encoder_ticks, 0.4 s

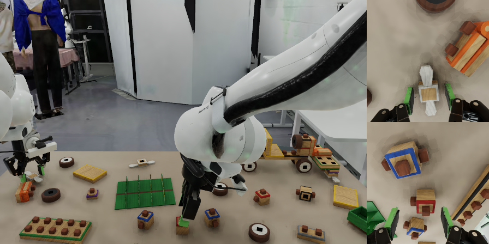R joints 27 10 10 -126 21 144 113, 452 -29 45, 0 26 -97, -100 0 0, 65. L joints -30 39 44 -93 -30 121 149, 682 471 13, 0 0 -100, -81 58 0, 52. Camera -138 -20 528, 93 -1 -36, -1 -100 0
2350,2164,2165,615,2288,3682,3330,65,1707,2494,2545,985,1707,3421,3746,52

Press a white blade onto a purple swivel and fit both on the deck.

2348,2140,2161,610,2283,3661,3332,65,1733,2479,2509,983,1735,3430,3731,0
